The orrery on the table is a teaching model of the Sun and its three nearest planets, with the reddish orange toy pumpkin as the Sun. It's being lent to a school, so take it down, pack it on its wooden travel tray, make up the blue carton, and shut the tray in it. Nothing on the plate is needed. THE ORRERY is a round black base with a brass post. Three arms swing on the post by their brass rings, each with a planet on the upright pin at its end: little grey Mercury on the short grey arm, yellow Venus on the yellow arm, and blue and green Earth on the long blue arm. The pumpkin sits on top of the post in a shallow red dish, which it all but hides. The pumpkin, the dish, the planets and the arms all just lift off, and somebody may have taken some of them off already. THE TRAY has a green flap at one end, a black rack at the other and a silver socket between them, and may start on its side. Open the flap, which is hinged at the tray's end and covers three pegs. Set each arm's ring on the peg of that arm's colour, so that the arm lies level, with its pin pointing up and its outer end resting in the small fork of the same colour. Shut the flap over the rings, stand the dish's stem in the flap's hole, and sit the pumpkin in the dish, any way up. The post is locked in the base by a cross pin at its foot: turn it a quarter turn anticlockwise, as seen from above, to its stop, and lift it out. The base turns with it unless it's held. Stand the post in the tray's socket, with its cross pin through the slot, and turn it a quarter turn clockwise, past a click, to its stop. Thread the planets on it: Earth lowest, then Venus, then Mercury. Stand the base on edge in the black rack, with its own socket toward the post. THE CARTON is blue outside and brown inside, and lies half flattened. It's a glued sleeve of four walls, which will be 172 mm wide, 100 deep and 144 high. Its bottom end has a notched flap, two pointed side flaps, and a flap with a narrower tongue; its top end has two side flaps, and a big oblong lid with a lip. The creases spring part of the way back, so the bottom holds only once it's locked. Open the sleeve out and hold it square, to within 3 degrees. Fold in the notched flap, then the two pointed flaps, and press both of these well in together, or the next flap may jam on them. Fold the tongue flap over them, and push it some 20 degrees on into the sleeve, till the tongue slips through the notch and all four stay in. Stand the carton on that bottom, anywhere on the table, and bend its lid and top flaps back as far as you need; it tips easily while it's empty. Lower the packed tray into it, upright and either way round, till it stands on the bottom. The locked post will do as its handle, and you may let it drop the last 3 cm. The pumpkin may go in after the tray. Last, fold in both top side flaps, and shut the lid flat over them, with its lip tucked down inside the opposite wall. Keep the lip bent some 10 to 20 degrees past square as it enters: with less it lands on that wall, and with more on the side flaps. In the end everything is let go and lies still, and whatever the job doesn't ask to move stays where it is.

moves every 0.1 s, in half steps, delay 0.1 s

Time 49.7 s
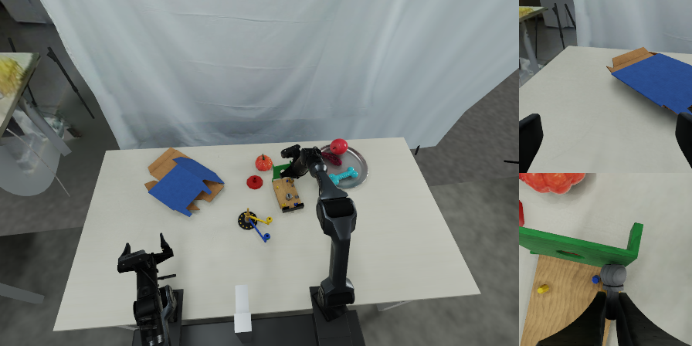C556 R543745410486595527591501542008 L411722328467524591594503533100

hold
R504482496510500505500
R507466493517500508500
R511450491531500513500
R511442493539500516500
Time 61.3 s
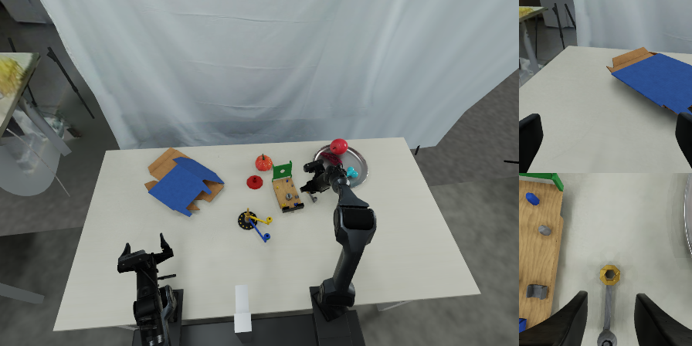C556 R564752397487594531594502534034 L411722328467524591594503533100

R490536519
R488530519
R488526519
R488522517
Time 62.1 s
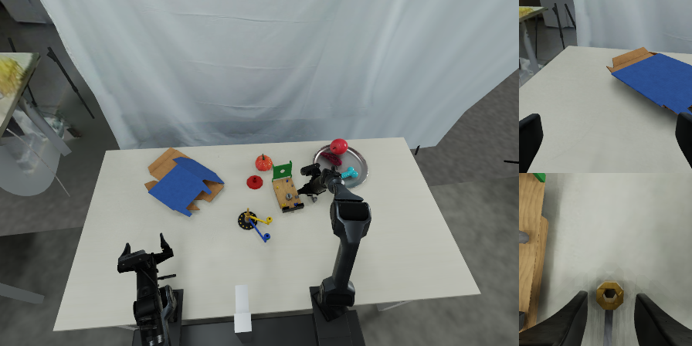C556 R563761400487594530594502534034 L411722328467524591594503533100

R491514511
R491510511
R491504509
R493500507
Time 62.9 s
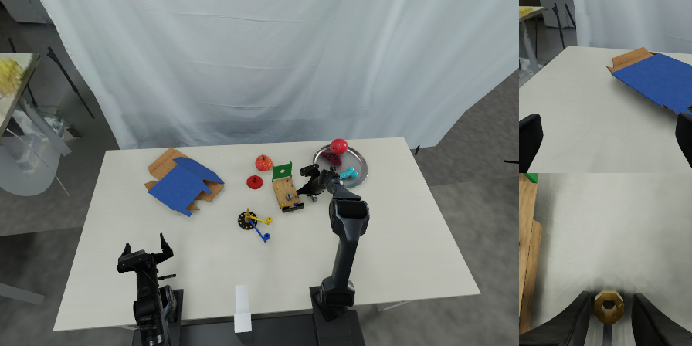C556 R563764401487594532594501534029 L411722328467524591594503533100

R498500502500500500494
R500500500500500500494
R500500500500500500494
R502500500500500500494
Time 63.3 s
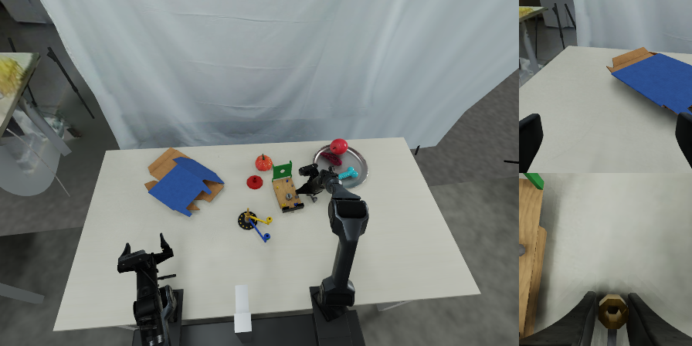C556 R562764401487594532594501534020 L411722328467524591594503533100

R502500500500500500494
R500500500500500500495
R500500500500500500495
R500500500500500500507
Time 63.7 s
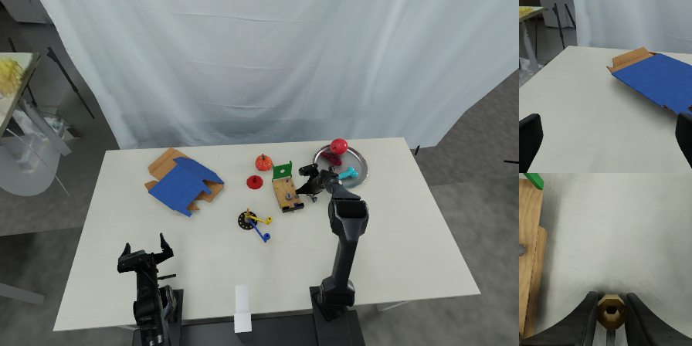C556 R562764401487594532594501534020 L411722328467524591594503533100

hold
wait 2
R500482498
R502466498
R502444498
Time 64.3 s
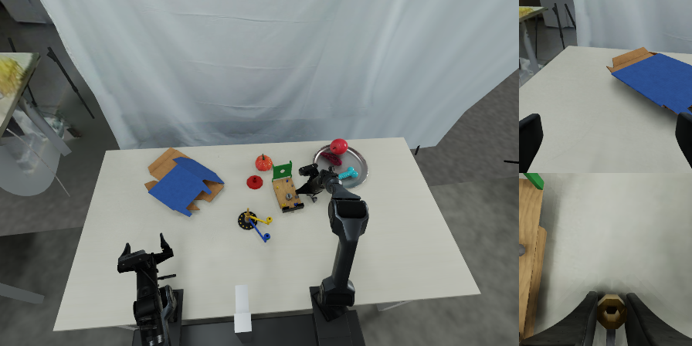C556 R562763401487594532594501534020 L411722328467524591594503533100

R504428500
R504444498
R504466496
R504486496
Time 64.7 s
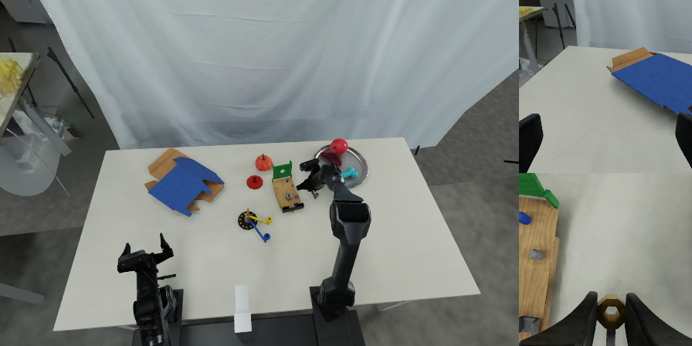C556 R562755402487594532594501535020 L411722328467524591594503533100

R504490496
R506490499
R504490498
R504494500
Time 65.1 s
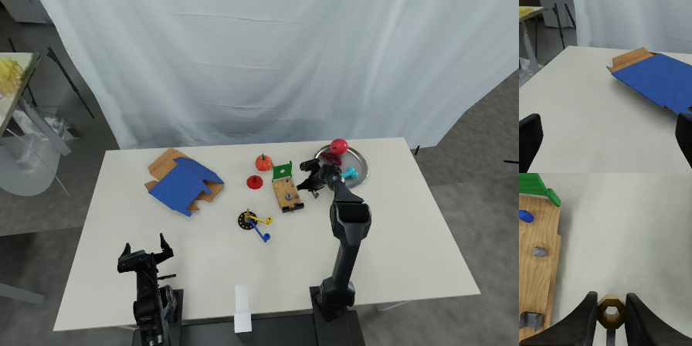C556 R562754401487594532594501534020 L411722328467524591594503533100

R502496500
hold
hold
R461500510500504498500
R424500521502510498500
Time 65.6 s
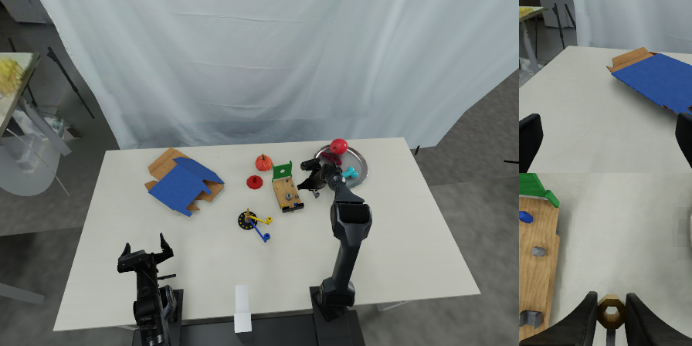C556 R562753402488594532594501533020 L411722328467524591594503533100

R401502525502512498500
R398508523500510498500
R424512515498508498500
R449512509498506500500
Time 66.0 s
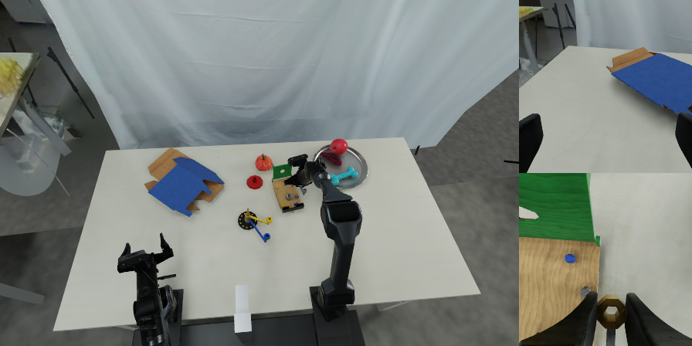C556 R547752406491593535596499528020 L411722328467524591594503533100

R474512504
R486512499
R490512497
R492512497
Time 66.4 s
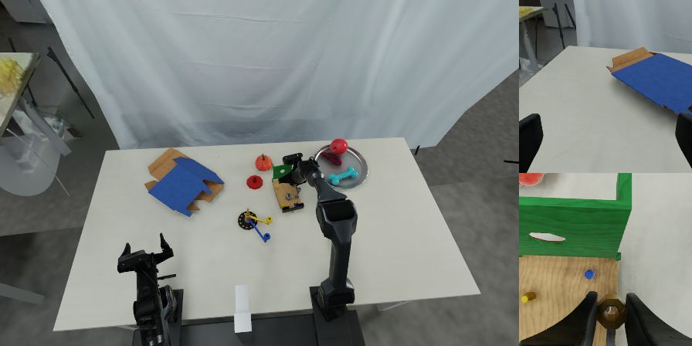C556 R544752407491593535597499525020 L411722328467524591594503533100

R492512497
R492512497
R492510497
R494506497
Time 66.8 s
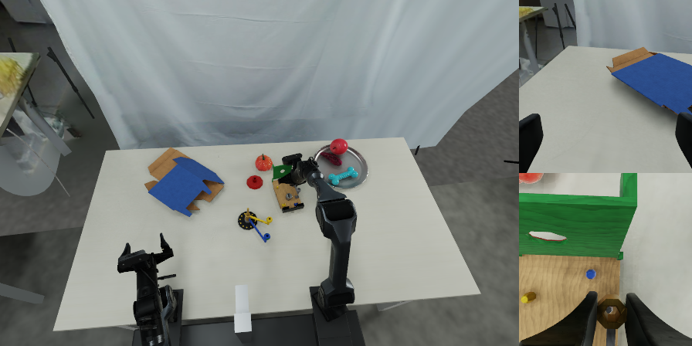C556 R544753406491594534597499526020 L411722328467524591594503533100

hold
hold
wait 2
R502506500500500500509
R502510500
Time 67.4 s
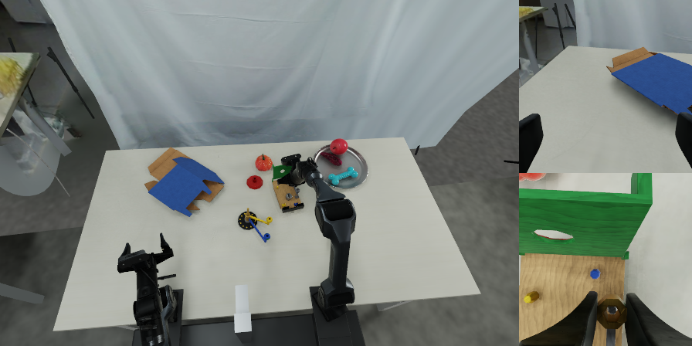C556 R543754406491594534596499526020 L411722328467524591594503533100

R504514500
R504516502
R504520500
R504522498
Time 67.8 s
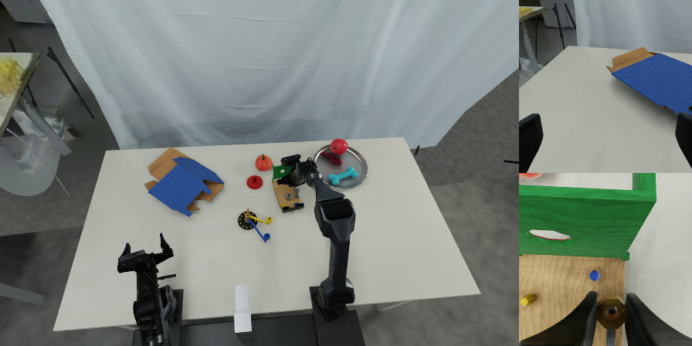C556 R543755407491594534596499526020 L411722328467524591594503533100

R504520498
R506520497
R505520494
R505520492
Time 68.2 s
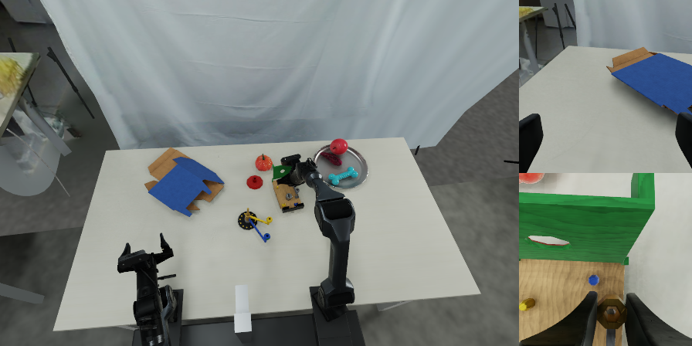C556 R543755407491593535596499526020 L411722328467524591594503533100

R505520492
R507520493
R505518492
R505516492
R505516492
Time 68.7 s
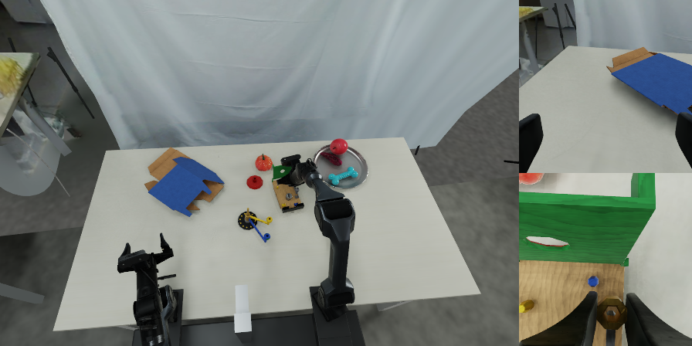C556 R543755408491593536597499526020 L411722328467524591594503533100

R505514492
R505512492
R505508492
R505506492
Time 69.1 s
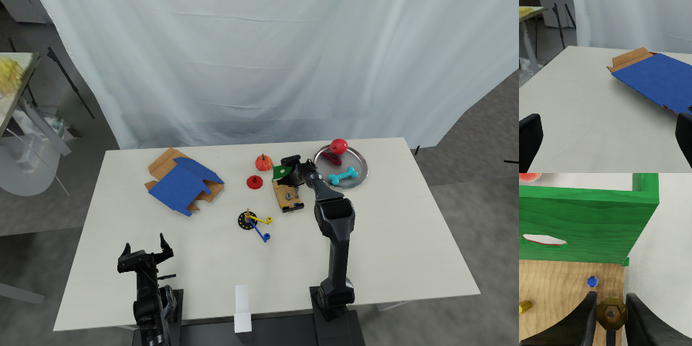C556 R543756408491593536596499527020 L411722328467524591594503533100

R505506492
R505506492
R503506494
R503506494
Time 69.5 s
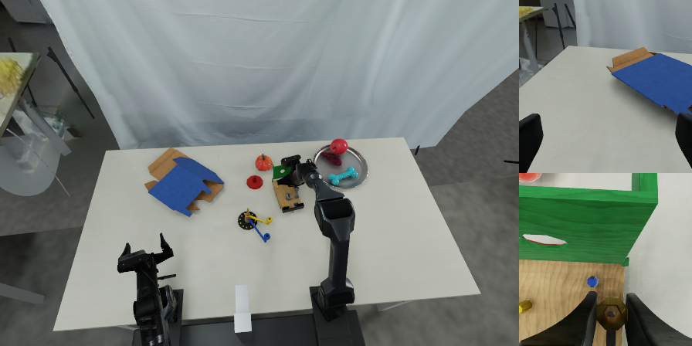C556 R543756408491593536596499526020 L411722328467524591594503533100

R503506494
R503506494
R503504494
R502502498
R500496502
R500494502
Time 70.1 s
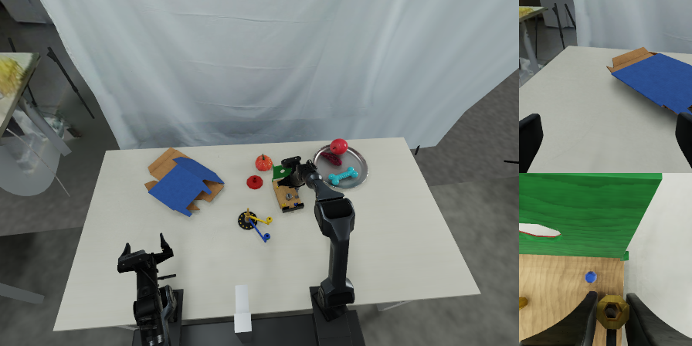C556 R544758407491593535597500526020 L411722328467524591594503533100

R500494502
R500494502
R500494502
R500496502
R500494502
R500496502
R498496502
R498490502506500501507
R500482502512500503500
R500484500524500506500
R497482506535500509500
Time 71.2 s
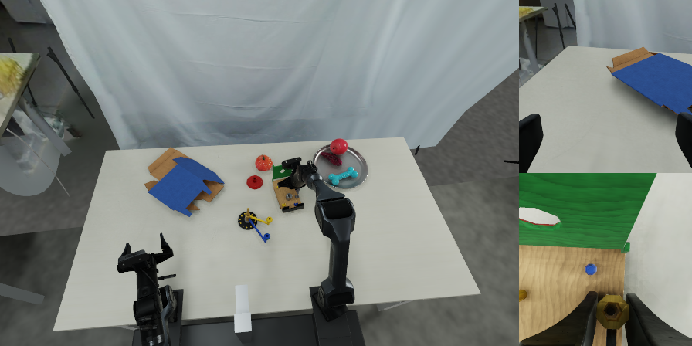C556 R545759404492594534596499526020 L411722328467524591594503533100

R494472518545500514500
R494472518547500514500
R492472517535502511500
R494472518526502506500
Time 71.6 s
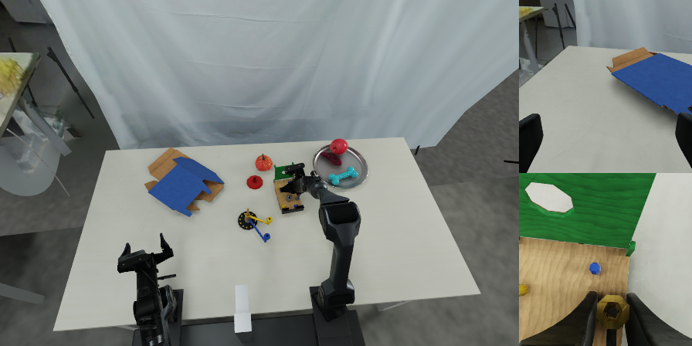C556 R545759404485586550596501527020 L411722328467524591594503533100

R492472517516502503500
R492472517514500501500
R492472517512502501500
R492474517512502501500
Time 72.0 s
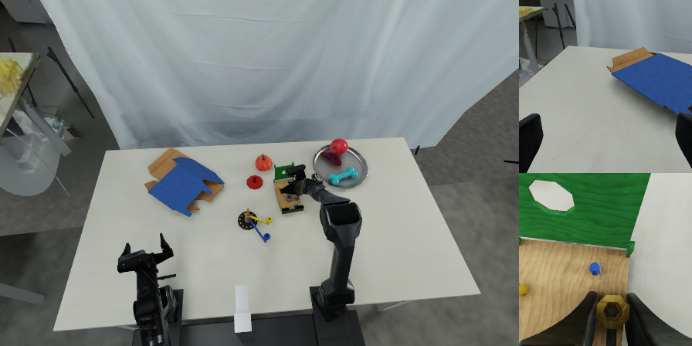C556 R545759404485585551596501527020 L411722328467524591594503533100

R492474517512502501500
R495478516510502501500
R497484512508502501500
R497492508
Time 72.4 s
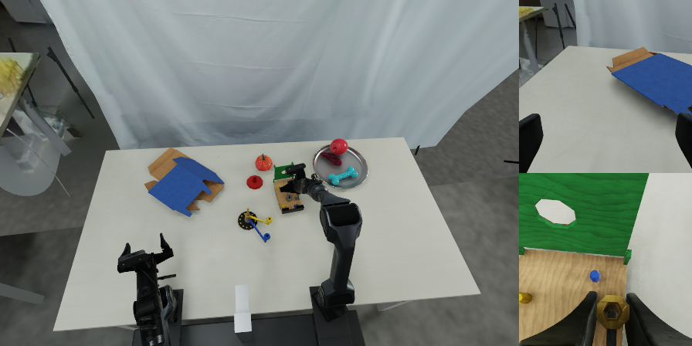C556 R544757405485582555597501526020 L411722328467524591594503533100

R500496504
hold
hold
R500500496500504500500
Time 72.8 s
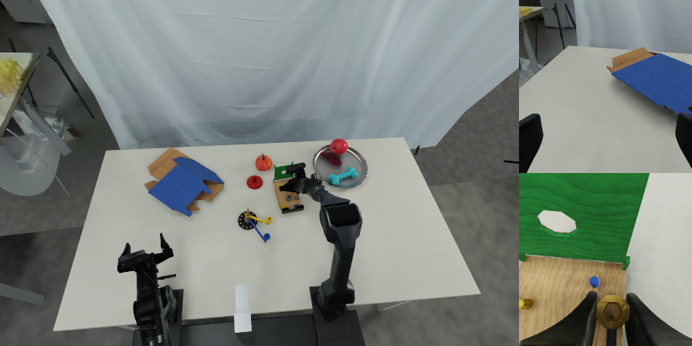C556 R544756406485582556597500526020 L411722328467524591594503533100

R501500490500508500500
R501500492500508500500
R503502494
R500502496
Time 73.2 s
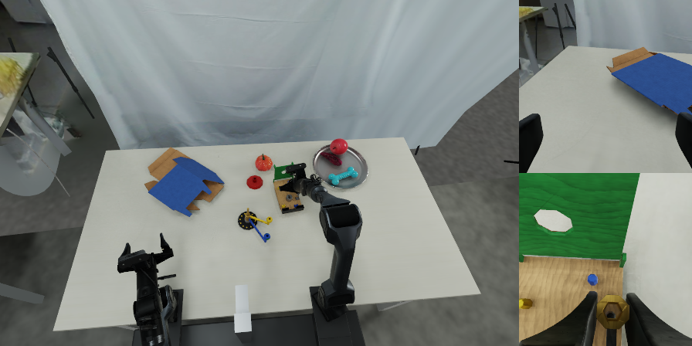C556 R544756405487582556598500522020 L411722328467524591594503533100

R500502496
R502502496
R502504496
R500502498
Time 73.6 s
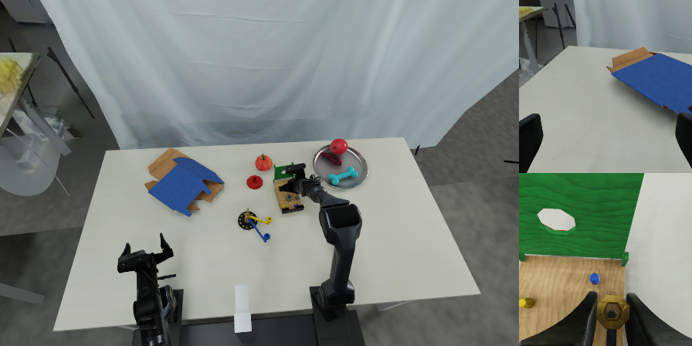C556 R544756405487582556598500522020 L411722328467524591594503533100

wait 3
R502500498
R506500499
R506500499
R504500500
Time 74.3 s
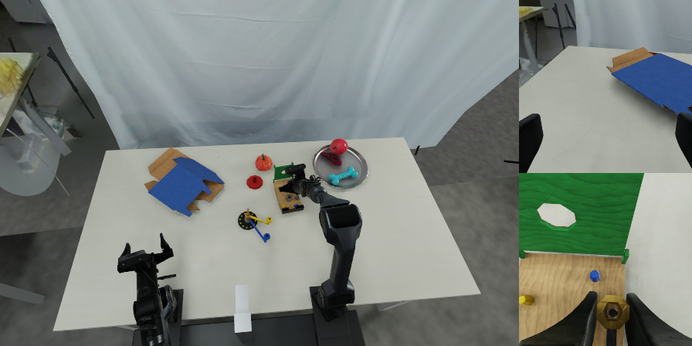C556 R544756404487582556597500523020 L411722328467524591594503533100

R506504501
R506508501
R506510501
R506512501
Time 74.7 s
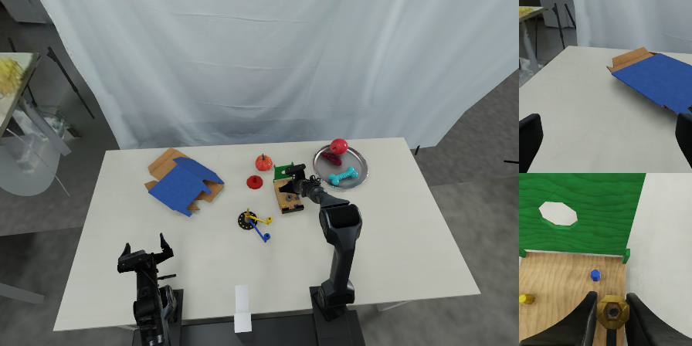C556 R544756405487581557597500523020 L411722328467524591594503533100

R506514501
R506512501
R506512499
R506512499
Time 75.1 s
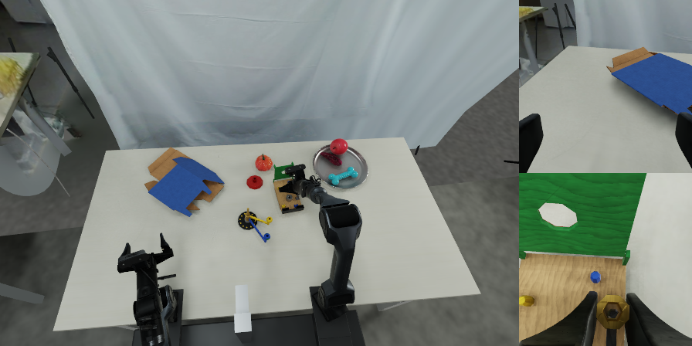C556 R544756405487581557597500523020 L411722328467524591594503533100

R506512499
R506510499
R506508499
R506506501
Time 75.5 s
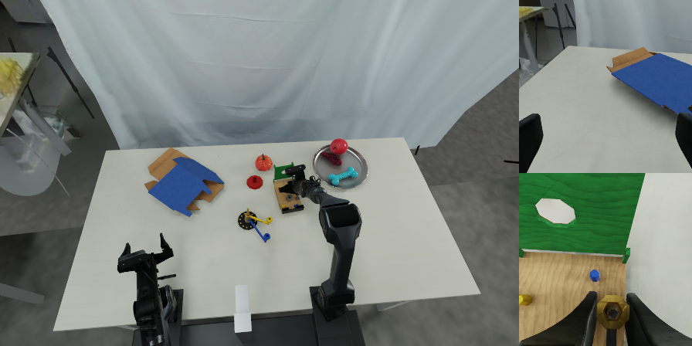C556 R545757405487581557597500523020 L411722328467524591594503533100

R504504500
hold
hold
hold
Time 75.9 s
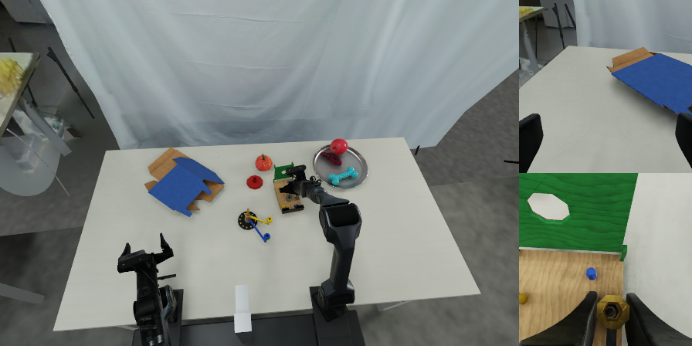C556 R545758405487582556597500522020 L411722328467524591594503533100

R500502500
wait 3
R500502500500500500514
R500502500500500500509
hold
hold
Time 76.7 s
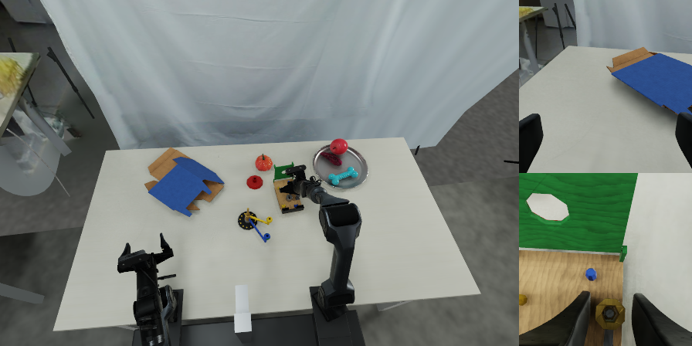C556 R545758405487581557597500522030 L411722328467524591594503533100

hold
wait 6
R501482484498496498505
R505462470496492496505
R493440449496484496500
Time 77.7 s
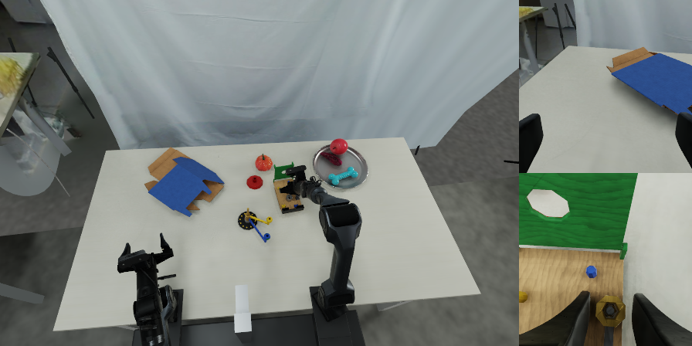C556 R545757403487582555597500523033 L411722328467524591594503533100

R480426438497476494500
R446440427495464493500
R415458422490458495500
R391472418489446493500
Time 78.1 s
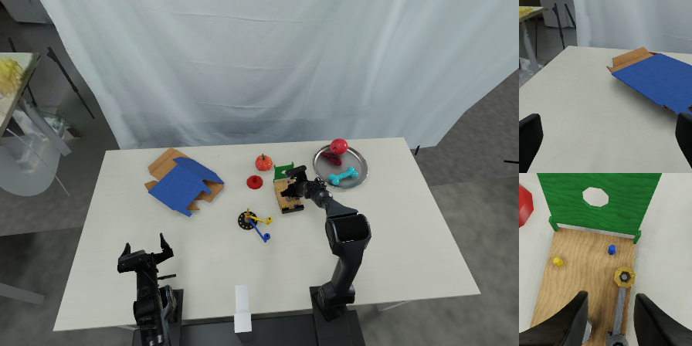C556 R540747393481584551593497538034 L411722328467524591594503533100

R387474417487440493500
R389474416487436491500
R389472416487434491500
R389466422489434491500
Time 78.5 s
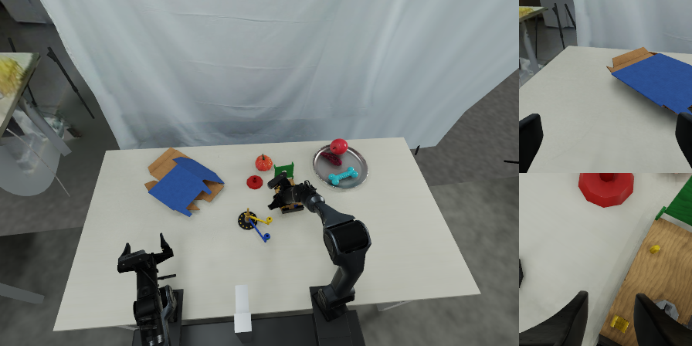C556 R523745379471589535574498567034 L411722328467524591594503533100

R389462424491434491500
R398464430491440493500
R410468435493446493500
R432476450494458495500
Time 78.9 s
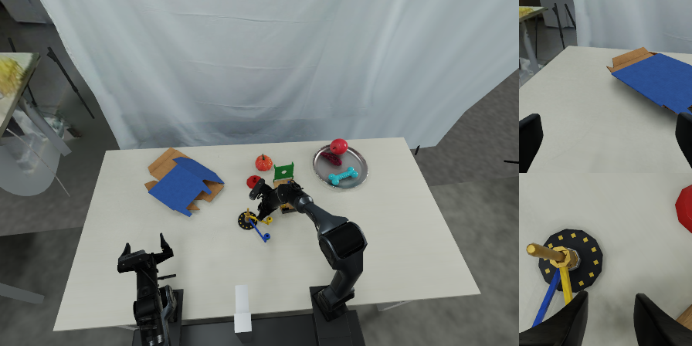C556 R507740368466592519548499588034 L411722328467524591594503533100

R451484463494470495500
R472490479496482498500
R483492490498492500500
R490494495
